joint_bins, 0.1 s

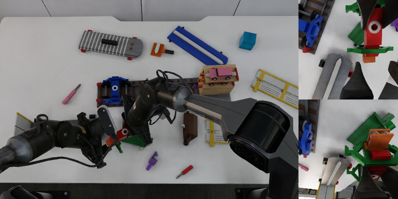R joints 50 119 -80 26 49 98, 213 69 112, -18 37 -91, -90 -43 0, 26. L joints -32 80 -27 -25 27 55, 178 145 119, 13 -32 -94, -91 -42 1, 52. Camera 11 5 845, 38 0 -92, -2 -100 -1

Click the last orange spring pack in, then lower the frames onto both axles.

128 128 129 127 128 128 0 128 128 128 128 128 128 135
